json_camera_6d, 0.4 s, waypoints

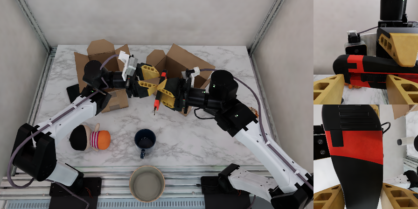R 13 -37 689, -97 -16 20, 7 58 81, 35. L -3 -76 715, 99 3 -15, -11 82 -56, 45. Camera 973, 3 -49 -87
{"right": {"position": [0.013, -0.037, 0.689], "rotation": [0.245, -0.797, 0.552, 0.072, 0.583, 0.809], "gripper": 0.035}, "left": {"position": [-0.003, -0.076, 0.715], "rotation": [-0.107, -0.569, -0.816, -0.114, 0.822, -0.558], "gripper": 0.045}}

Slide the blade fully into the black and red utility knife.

{"right": {"position": [0.003, -0.039, 0.690], "rotation": [0.043, -0.800, 0.598, 0.077, 0.600, 0.797], "gripper": 0.000}, "left": {"position": [-0.023, -0.083, 0.723], "rotation": [-0.144, -0.603, -0.784, 0.053, 0.787, -0.615], "gripper": 0.044}}
